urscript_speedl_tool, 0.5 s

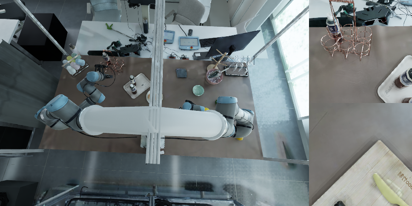R 349 1499 376, 16 99 5, 87 -11 -49, 88. L -450 1197 659, 2 87 50, 100 0 -5, 88. Camera 1583, 1 95 31, 100 -1 0

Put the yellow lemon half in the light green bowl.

speedl(in_tool([-0.184, -0.015, -0.018, 0.11, -0.15, 0.22]), a=5) # right
rq_move(0) # right
speedl(in_tool([0.000, 0.000, 0.000, 0.00, 0.00, 0.00]), a=5) # left
rq_move(1) # left
